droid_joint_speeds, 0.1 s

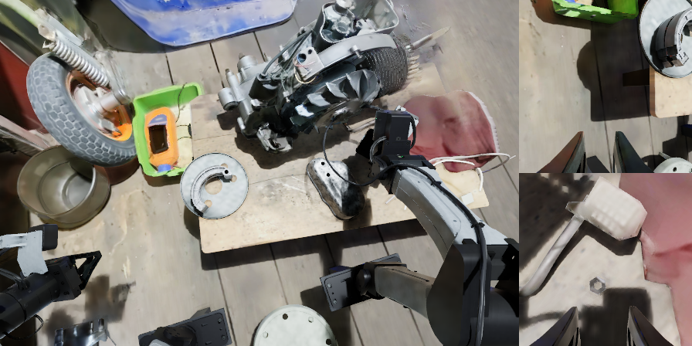R joints -16 85 41 -12 18 26, 319 -376 60, 43 -45 -78, -73 -68 -1, 33. L joints 46 81 69 -79 34 48, 227 326 174, 40 -40 -83, -12 -92 38, 20. Camera 144 1 750, 26 -7 -96, -28 -96 0

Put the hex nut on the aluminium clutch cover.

[-0.09, 0.25, -0.02, 0.27, -0.10, -0.17, 0.67, 0.00, 0.00, 0.00, 0.00, 0.00, 0.00, 0.79]
